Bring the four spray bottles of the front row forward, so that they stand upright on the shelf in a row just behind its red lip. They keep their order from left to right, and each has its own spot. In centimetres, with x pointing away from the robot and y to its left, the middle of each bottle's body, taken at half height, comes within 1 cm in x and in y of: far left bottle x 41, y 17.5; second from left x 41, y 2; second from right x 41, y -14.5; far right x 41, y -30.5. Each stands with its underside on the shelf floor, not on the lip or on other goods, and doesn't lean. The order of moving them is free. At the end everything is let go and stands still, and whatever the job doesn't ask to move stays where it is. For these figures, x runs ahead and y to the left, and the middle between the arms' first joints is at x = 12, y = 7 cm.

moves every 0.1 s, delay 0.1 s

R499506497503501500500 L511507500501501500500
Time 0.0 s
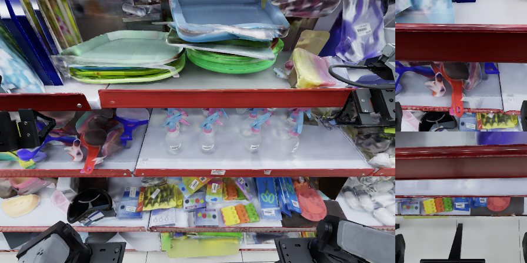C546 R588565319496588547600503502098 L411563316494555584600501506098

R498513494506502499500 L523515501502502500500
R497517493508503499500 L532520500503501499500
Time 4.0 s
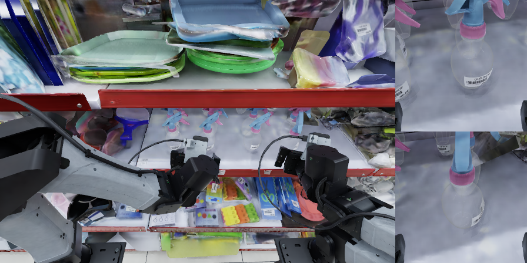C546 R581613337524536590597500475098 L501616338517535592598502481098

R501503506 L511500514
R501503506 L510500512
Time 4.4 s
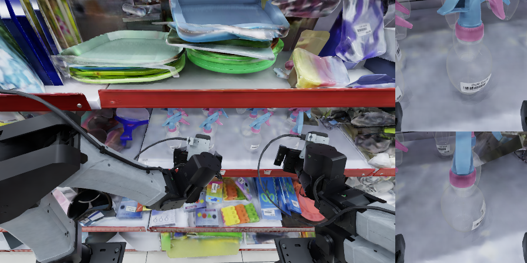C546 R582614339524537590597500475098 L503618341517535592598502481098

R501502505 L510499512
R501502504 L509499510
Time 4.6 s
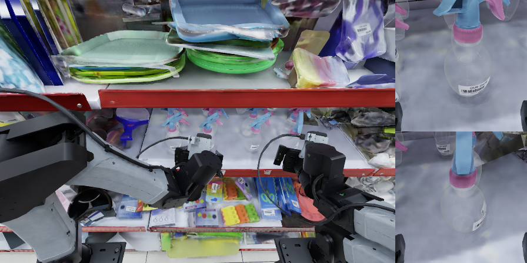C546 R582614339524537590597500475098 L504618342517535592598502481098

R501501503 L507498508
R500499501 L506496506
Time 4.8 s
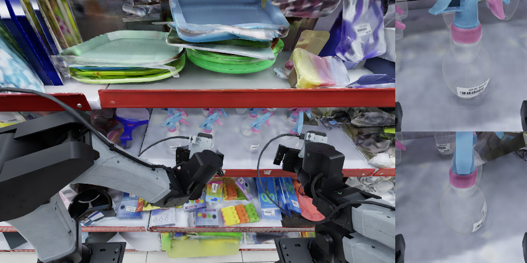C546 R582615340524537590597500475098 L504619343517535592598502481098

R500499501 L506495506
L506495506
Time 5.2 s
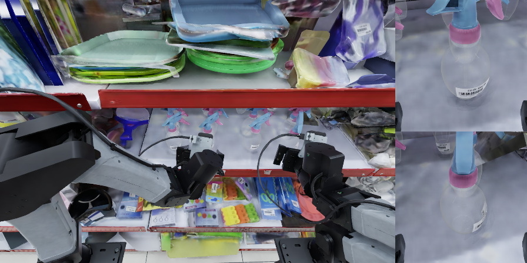C546 R582615340524537590597499475098 L505619343517535592598502481098

L505496505
L505496505
L505496505
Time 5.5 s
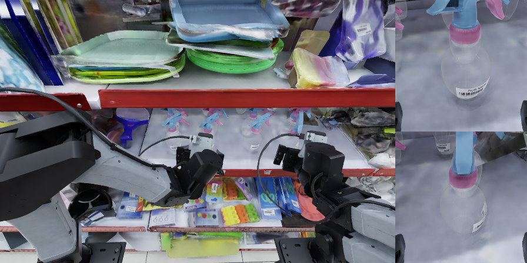C546 R582615340524537590597499475098 L505619343517535592598502481098

L505496505
L505496505
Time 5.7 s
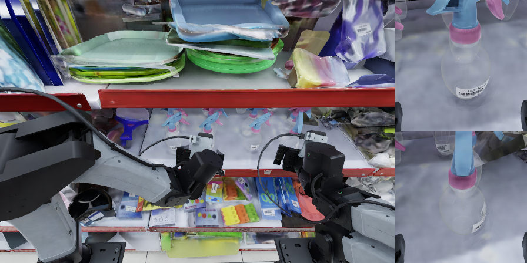C546 R582615340524537590597499475098 L505619343517535592598502481098

L504497504
L502498503
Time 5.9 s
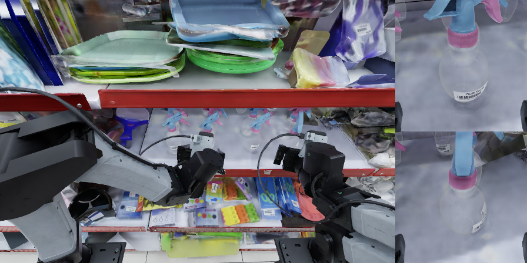C546 R582615340524537590597499475098 L506618344517534592598502481098

L501499501
hold
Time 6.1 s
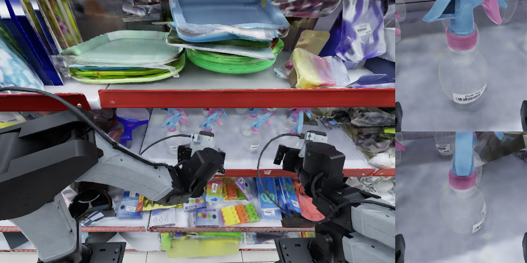C546 R582615340524537590597499475098 L506618344517534592598502481098

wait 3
R505507508500497501500 L503505509
R511514515500493501500 L506511518
R509524520496489499500 L506517524
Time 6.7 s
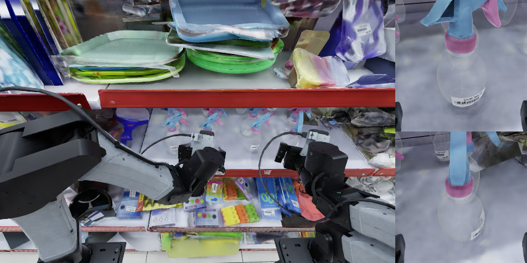C546 R585614342525533591596502473098 L507618346517533593598500482098

R500527521494484498500 L506517523
R494523521495483499500 L506513520
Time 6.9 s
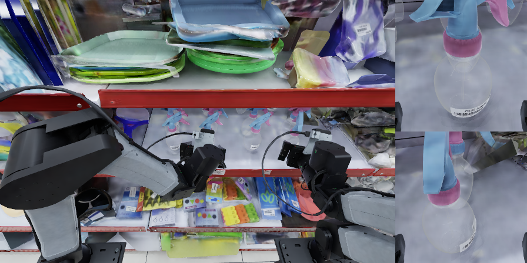C546 R588617346523534591597501475098 L507621350516533593598500483098

R492516519496484500500 L506509516
R491509518498487500500 L505507513
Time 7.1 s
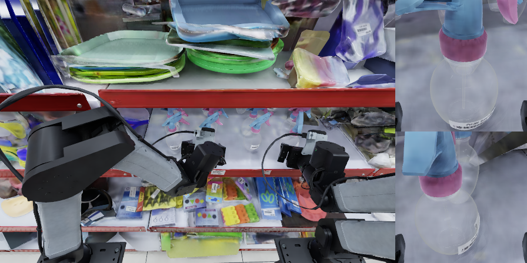C546 R589623348517538591598500481098 L508623354516534593598501483098

R492500520501489500500 L504506511
R494496520502491500500 L503505509
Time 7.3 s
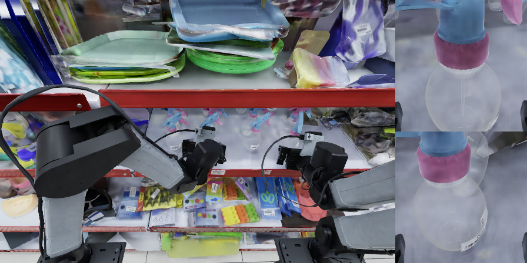C546 R588625349512540591599500487098 L508624356516534593598501482098

R496496518502493500500 L503504507
R496495516503495500500 L503503505
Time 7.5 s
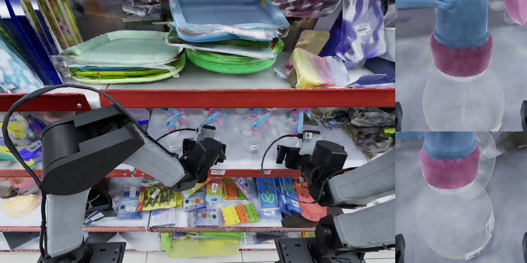C546 R588626351509540591600500490098 L509625358517534593598501482098

R497495516503496500500 L502503505
R498496516502496500500 L502503506
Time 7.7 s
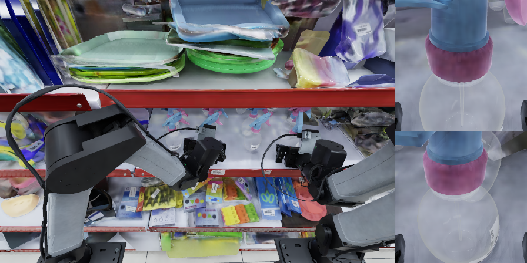C546 R587626352507540592600500493098 L509625359517534593598501482098

R499496516502497500500 L502504506
R499494514502497500500 L502503504
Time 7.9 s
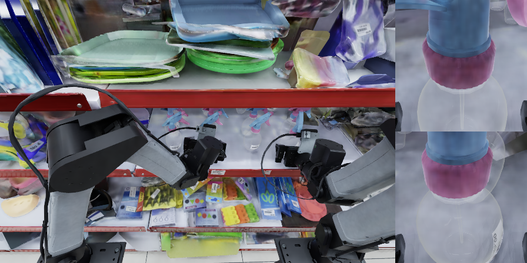C546 R587627354506540592600501494098 L509626360517534593598501482098

R499494511 L501503502
R499493510
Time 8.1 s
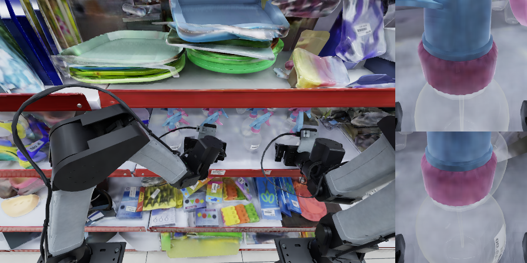C546 R587627354505540592600501495098 L510626360517534592598501481098

R499494509
R499494509
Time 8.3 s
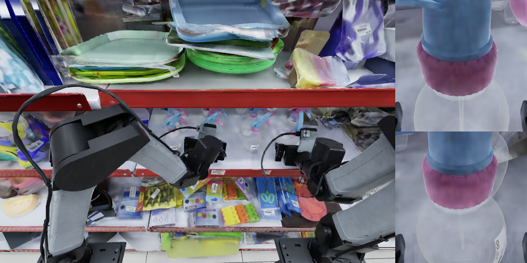C546 R587627355504539592600501495098 L510626361517534592598501481098

R500494508
R500495508
R500495508
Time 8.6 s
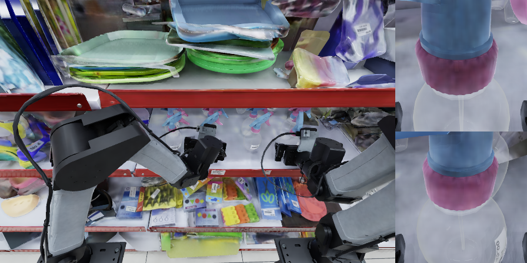C546 R587627355504539592600501495098 L510626361517534592598501481098

R499495508
R500495508
R500495508
R499495508
R499495508
R500495508
R500495508
R499495508
R499495508
R500495508
R500495508
R499495508
R499495508
R500495508
R499495508
R500495508
R500495508
R500495508502500500460 L500500500500500500460
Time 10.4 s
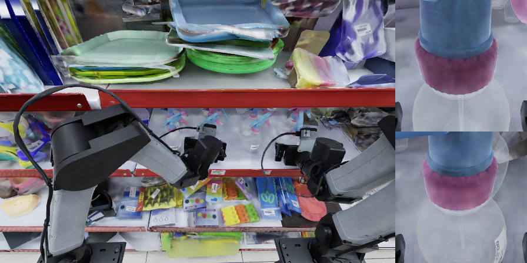C546 R587627355504539592600501495098 L510627361517534592598501481098

R500495508502500500460 L500500500500500500460
R500495508502500500477 L500500500500500500477
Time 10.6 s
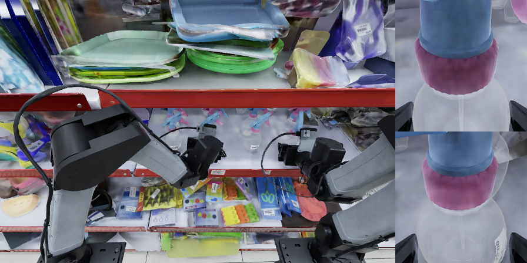C546 R587627355504539592600501495069 L510627361517534592598501481070

R500495508501500500492 L500500500500500500492
R499495508501500500493 L500500500500500500492
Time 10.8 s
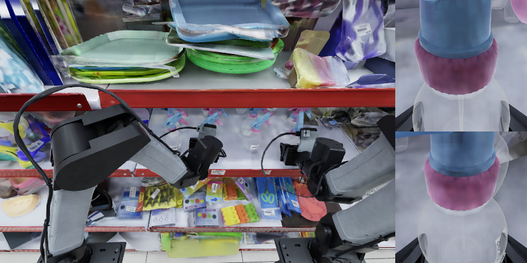C546 R587627355504539592600501495060 L510627361517534592598501481062

R499494508502500500493 L500500500500500500492
R500494508
R502481508502496499490 L502486497
R504468508503492499504 L504474494501500499490
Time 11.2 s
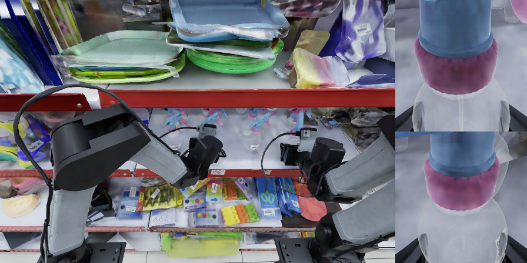C546 R587627355504540592600501496060 L510627361517534592598501481062

R507471494503489499500 L505473481501500500490
R507478484504487500500 L505474469
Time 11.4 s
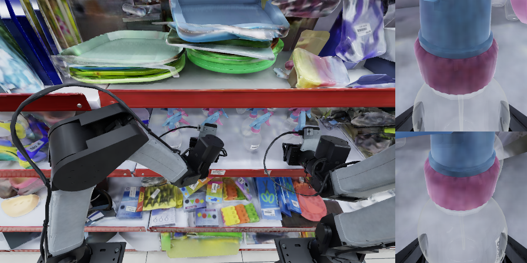C546 R589625353502542591600501497059 L509626360516536592598504481062

R502489480503486500500 L506476466502499497490
R498502474501485501500 L502488462501498498490
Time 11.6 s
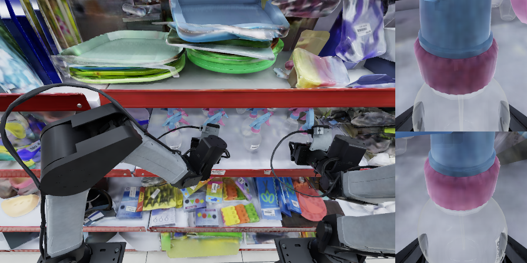C546 R593622351500541591600501499059 L512624356518536592598505479062

R496507474500484501500 L496498464501497499490
R496508476500485501500 L494501466501496499490
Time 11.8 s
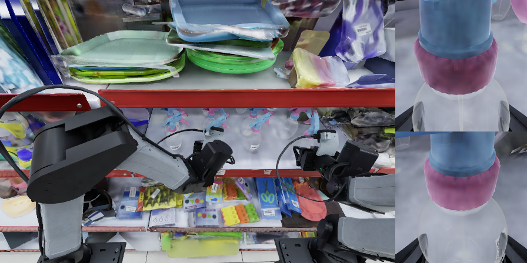C546 R595623346496542591600503503059 L514623351518536591598505478062

R492502486502486500500 L493498475501496498490
R489502494503488500500 L492500485501496497490
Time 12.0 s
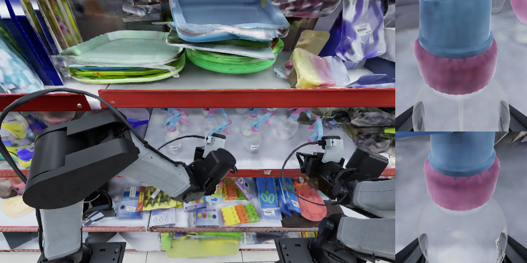C546 R596625342492543590600504507059 L514625346518537591597506478062

R489505498502491500500 L491504492502496498490
R491507499501494501500 L491504493501497498490
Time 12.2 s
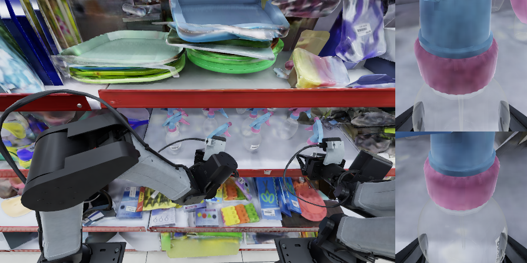C546 R595625341488541590599503512059 L514625345518536591598505479062

R494508499500496501500 L492509493
R496507500500497501500 L492514492
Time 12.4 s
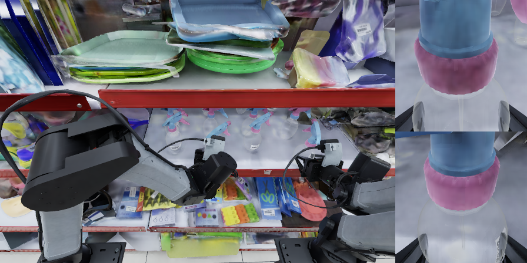C546 R595626341486541590599503514059 L514624345518535592598503480062

R496507499 L492514492
R498503502500498501500 L496508493501498500490
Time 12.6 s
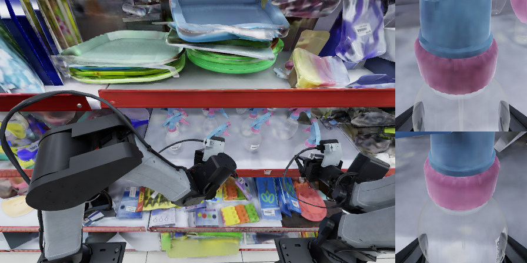C546 R595627341486540591599502515059 L514626345518535592598503480062

R501499505501499501500 L500500495501498498490
R501499504 L500500495
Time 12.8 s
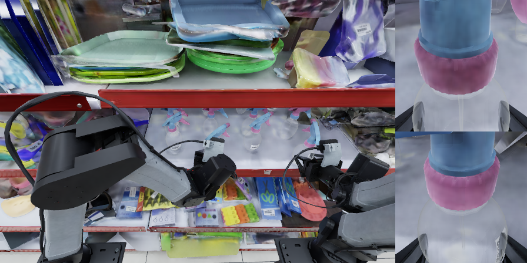C546 R595627342485539591599501516059 L514626345518535592598502480062

R501499504 L500500495
R501499503 L500500495
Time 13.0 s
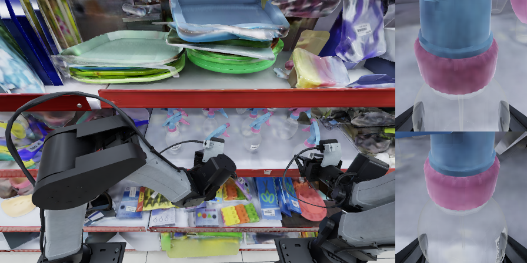C546 R595627342485538591599501516059 L514626345517534592598502481062

R501499503 L500500495
R501499503 L500500495
R501499503 L500500495
